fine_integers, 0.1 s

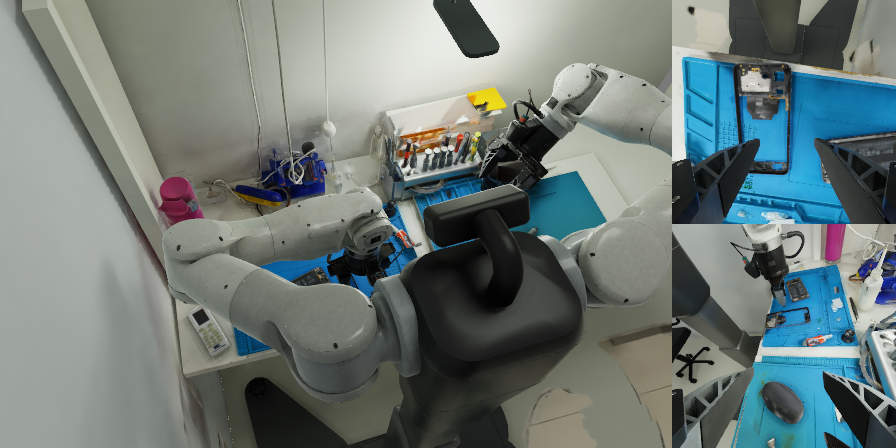R 341 -262 215, -21 69 -70, 97 6 -23, 73. L 279 57 71, 0 -1 -100, -11 99 -1, 58. Camera -252 271 1168, 52 -15 -84, -28 -96 0
34144,-26188,21518,-17214,-16588,-4584,7335,27926,5693,7128,-1678,31362,-99,5795

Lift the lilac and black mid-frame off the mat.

34146,-26178,21529,-17217,-16587,-4586,7394,28046,5705,6622,-1665,31365,-68,2184
